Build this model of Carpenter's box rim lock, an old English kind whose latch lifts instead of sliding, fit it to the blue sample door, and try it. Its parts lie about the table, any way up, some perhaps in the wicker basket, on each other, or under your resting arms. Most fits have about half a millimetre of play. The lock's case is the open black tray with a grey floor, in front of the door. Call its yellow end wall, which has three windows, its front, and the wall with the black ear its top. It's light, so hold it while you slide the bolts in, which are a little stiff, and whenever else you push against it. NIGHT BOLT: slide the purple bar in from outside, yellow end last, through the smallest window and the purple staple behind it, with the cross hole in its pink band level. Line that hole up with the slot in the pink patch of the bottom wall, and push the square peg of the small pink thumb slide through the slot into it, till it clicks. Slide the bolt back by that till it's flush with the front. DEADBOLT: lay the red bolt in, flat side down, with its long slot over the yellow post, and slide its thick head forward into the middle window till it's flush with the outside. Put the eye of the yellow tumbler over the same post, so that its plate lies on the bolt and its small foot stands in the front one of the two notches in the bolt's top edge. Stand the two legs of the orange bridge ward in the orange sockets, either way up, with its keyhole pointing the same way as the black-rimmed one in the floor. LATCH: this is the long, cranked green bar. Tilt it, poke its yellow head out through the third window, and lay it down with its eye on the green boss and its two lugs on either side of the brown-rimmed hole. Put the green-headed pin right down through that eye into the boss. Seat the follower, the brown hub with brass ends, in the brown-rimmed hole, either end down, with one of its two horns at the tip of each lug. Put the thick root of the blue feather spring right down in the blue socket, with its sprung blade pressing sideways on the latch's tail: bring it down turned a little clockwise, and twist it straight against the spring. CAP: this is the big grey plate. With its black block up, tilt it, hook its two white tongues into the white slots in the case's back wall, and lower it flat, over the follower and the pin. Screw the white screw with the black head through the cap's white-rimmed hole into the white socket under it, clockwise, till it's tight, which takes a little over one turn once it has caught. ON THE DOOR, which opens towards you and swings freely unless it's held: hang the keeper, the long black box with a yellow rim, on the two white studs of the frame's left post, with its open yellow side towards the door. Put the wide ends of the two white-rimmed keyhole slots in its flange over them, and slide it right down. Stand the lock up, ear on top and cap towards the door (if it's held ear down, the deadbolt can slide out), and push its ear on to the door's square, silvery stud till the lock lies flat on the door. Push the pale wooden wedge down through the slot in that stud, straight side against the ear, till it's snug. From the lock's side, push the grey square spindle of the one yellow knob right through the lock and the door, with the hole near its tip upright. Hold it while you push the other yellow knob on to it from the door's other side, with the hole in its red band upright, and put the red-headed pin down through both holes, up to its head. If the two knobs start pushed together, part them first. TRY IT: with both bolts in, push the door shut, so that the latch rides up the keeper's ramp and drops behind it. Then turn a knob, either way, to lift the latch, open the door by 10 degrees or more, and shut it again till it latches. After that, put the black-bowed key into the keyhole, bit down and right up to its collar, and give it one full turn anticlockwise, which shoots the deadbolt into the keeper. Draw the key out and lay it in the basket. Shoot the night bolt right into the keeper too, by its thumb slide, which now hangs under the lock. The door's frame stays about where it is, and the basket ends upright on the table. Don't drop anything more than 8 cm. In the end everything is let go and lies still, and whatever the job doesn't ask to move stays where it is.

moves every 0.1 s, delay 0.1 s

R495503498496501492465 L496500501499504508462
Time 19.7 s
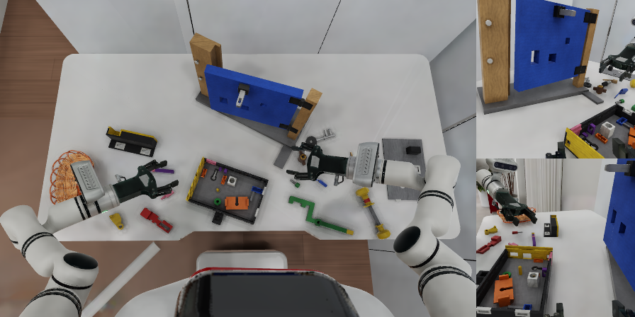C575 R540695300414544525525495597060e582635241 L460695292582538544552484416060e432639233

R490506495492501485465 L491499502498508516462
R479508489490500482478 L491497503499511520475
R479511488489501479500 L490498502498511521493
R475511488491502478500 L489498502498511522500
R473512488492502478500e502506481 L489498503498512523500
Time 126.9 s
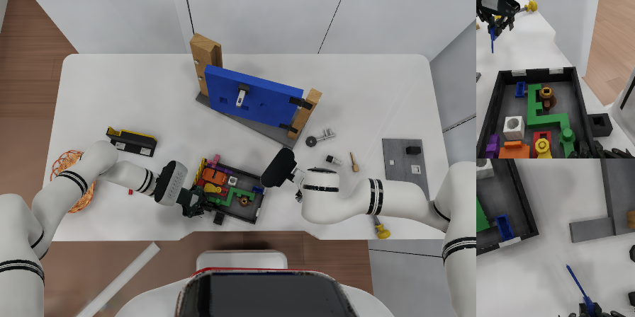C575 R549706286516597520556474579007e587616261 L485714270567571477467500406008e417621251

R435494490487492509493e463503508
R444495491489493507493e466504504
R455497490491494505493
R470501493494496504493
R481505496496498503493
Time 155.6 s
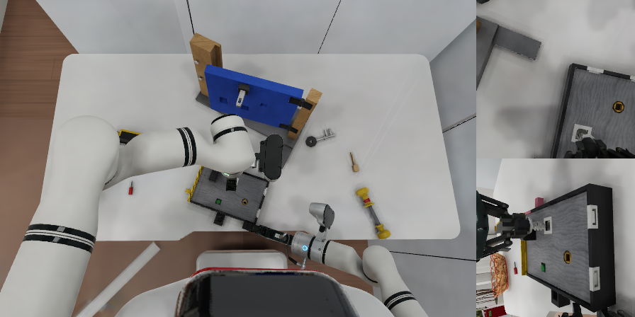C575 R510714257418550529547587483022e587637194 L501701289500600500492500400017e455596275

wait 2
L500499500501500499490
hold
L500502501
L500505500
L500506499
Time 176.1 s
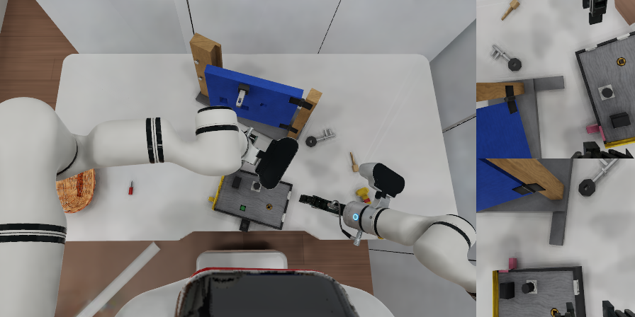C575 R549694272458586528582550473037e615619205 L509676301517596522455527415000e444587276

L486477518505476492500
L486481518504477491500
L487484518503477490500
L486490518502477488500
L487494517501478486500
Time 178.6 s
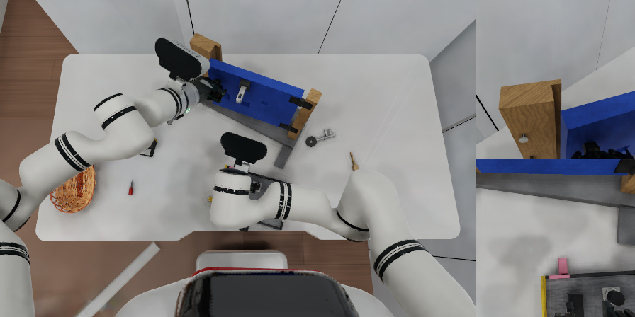C575 R504701286507597524595501470037e552623260 L493667343540571558582500443000e417606262

R499499501 L504499508500505500500
R501499503 L505499508500504500500
L505499508499504499500
Re498487510 L505499507499504499500
Re498487510 L504499504
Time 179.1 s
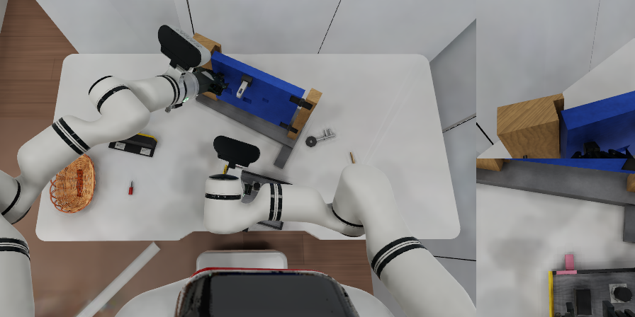C575 R503702285507597524596500471037e549620261 L495667347545571554576501435000e419603265

R499498503 L503499501
L502500499
R501501497
R501501498
hold
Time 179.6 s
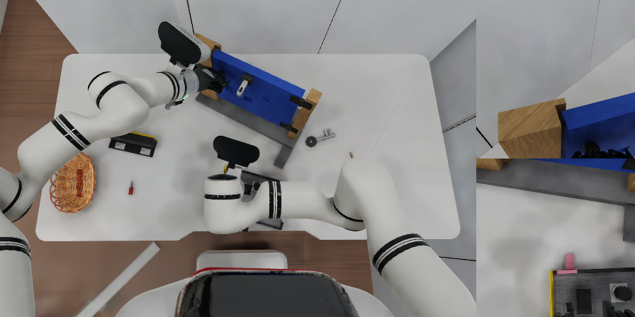C575 R503701285507597524596500471037e549617263 L495667348546571554576500435000e419603265

hold
hold
hold
hold
R500509503 L501500502
R501518506 L502500503
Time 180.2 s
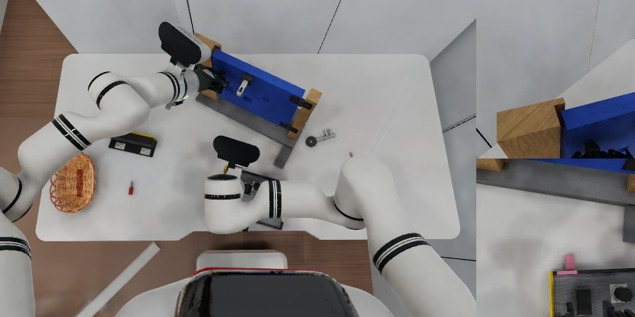C575 R503702286507597525596500471037e549617264 L495667348546571553576500435000e419603265

R501521504 L497493497
R500520502e496499500 L491486491
R500512500500500500462e496494503 L486485491
R499502501500500500462 L485487492
R499499502500500500477 L491492495
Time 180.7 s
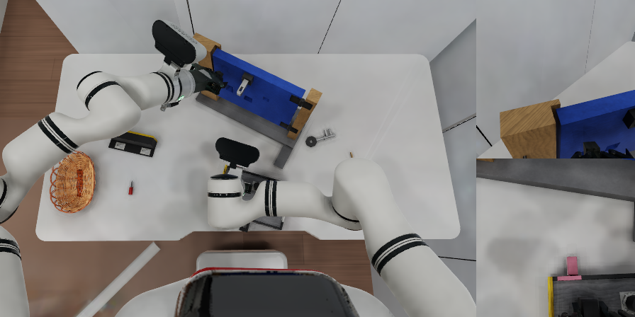C575 R503710287507597525596500471021e548617263 L494662344547571553576499434000e416601264

R500499501500500500481 L495497500
R500499501501500500481 L498500501
R500499501501500500481 L498500501
L498500501
L498500501
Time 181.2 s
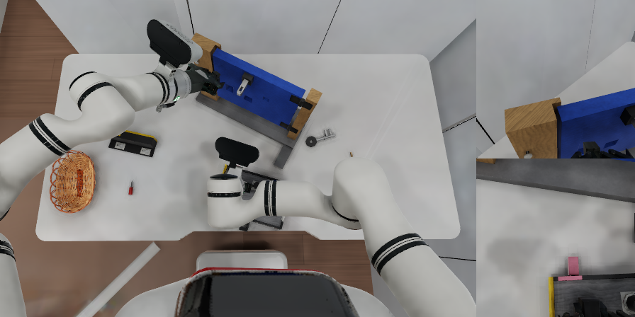C575 R503710288507596525596500471020e548616264 L492660343546571553576500435000e413599263

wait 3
R500486500 L499489487500505501538
R500471500 L500478473499510501538
R500465503499502503490 L501468462498514501528
R502465503497504504490 L500464456498516502509
R503475503493509510490e528487514 L500462455498516502500
R501484503490513517490e542495511 L499464455498516502500
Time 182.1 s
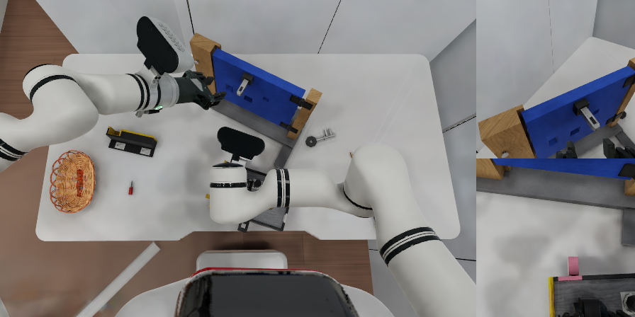C575 R503696287502598521594505467020e554612268 L492646326555573540558501419037e405590259

R503487504489515519490 L499471455498516501500
R503488504488515519490 L500478454498516501500
R502489502488515519490 L500488450499517500500
R502489502488516519490 L501493447500518498500e488514483
R501489501487515520490 L500500443499519497500e489522482
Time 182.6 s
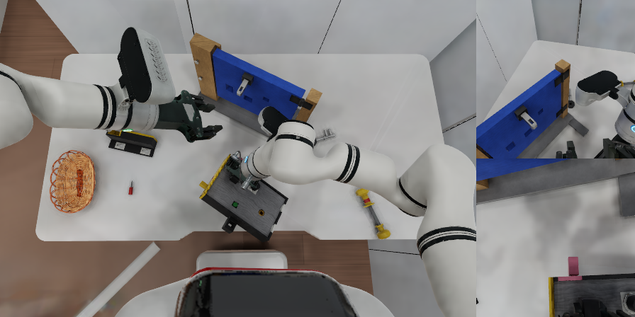C575 R503689288472596505577526442020e576614266 L492633302564574521529502404037e398584253

R501488502487515520490 L502503440499521496500
R500488501487516520490 L502502451498516497500
R500488501487516520490e523522469 L502501463498512498500
R500488501487516520490e518523467 L501500480499507499500
R498488499487515520490 L501500493e501508499
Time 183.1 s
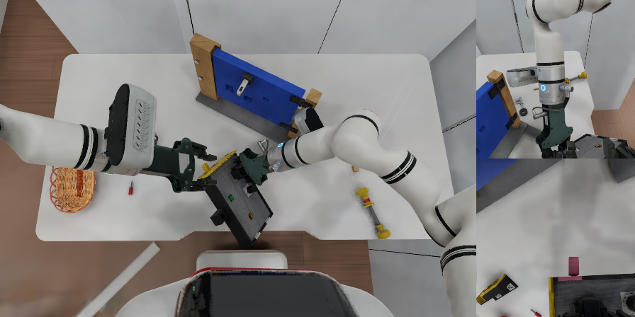C575 R503682289440580499548535419020e591622254 L492634279570571501500501400038e394590246

R497486499486514521490 Le501507500
R497484502486515521490
R497482501484514520490
R496479502483512521490
R497477503482510521490
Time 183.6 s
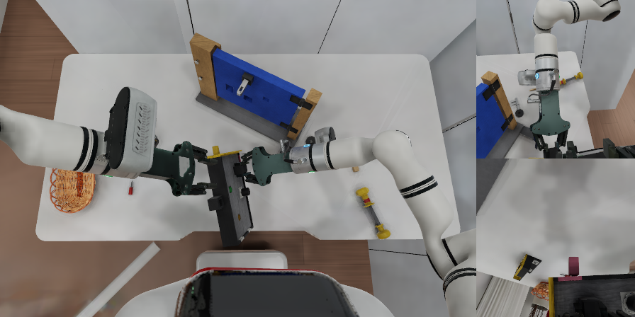C575 R504676290416554501515525404020e594630241 L492633278570571499499500400038e395592246

R497475503481508520490
R497476503484506517490
R497478503487504515490
R497486502493502509490
R496492501498501504490
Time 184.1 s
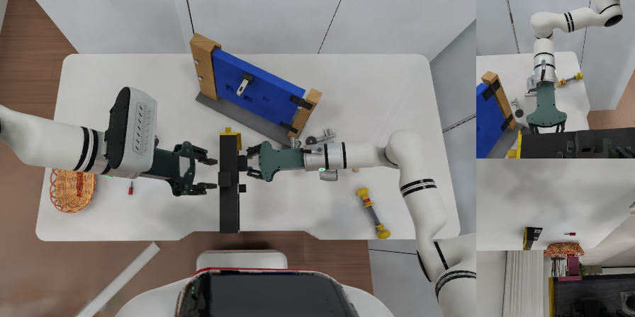C575 R504667291404528500500501400020e592632240 L492633278571571499499500400038e395592246

R497494501
R498494502
R498494502
R498494502
R498496501
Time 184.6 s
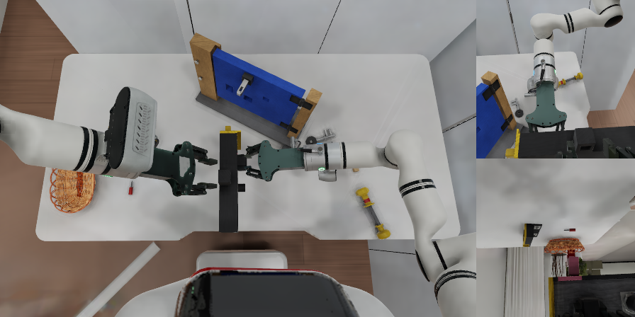C575 R504666291404527501500500400020e591633240 L492633278571571499499500400038e395592246

R499498501
hold
hold
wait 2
L507508500501499499500
L514517500
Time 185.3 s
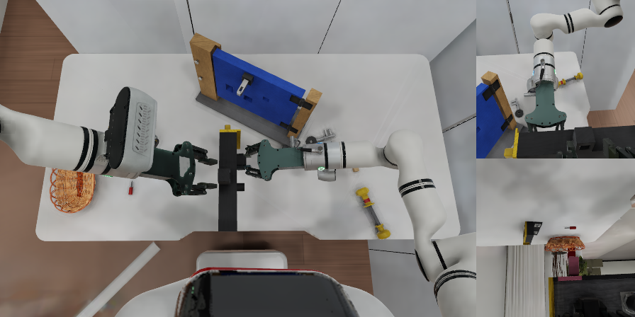C575 R503666291403526501499500400020e591633240 L492634278571571500500500400038e395593246

L515517498
L513511500
L508505500501501499463
L504501499501501500463
L501499499500501500477
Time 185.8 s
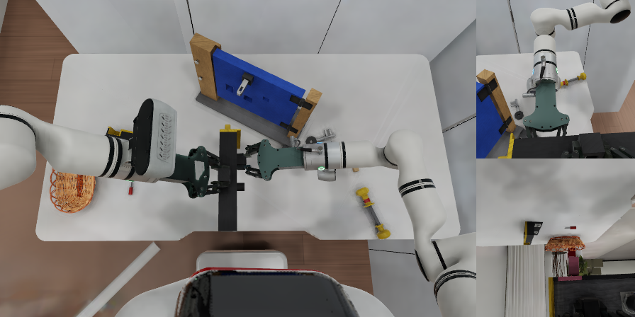C575 R503666291403526501499500400020e591633240 L497640278571570501500501400024e397597247

L501499499500501500477
L501499499500500500477
hold
hold
hold
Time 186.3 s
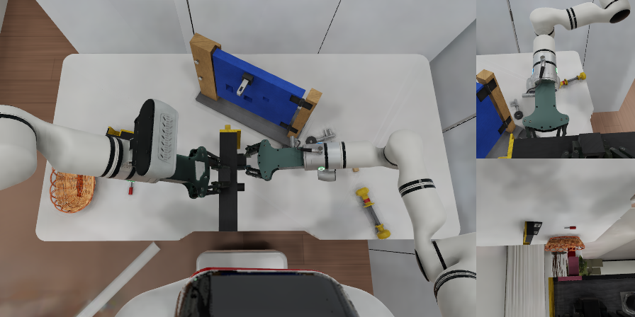C575 R503666291403526501499500400020e591633240 L497640278571570500500501400024e397597248

hold
R500500500500500500514
R500500500500500500508
R500500500500500499506
R501503499
R502503500
R502503500
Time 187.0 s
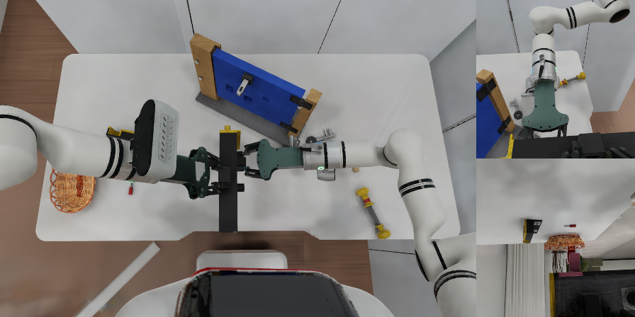C575 R503665291403525501499500400028e591633240 L498640277571570500500500400024e397597248

R511499500
R521496500
R524494501
R522495501
R513497501
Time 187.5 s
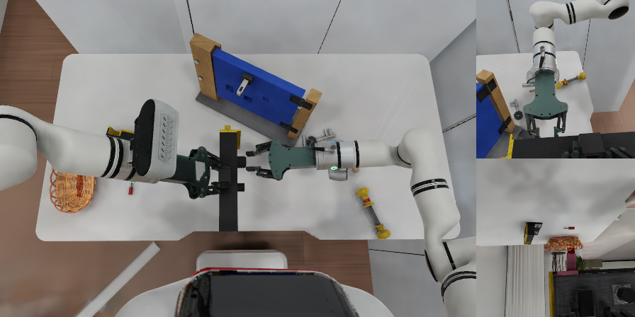C575 R510663291403526501500500400028e594631239 L498640278571570500500501400024e397597247

R505499501
L486502515504495497490
L473504529508490494490
L460508541509484492490
L455509545510483490490
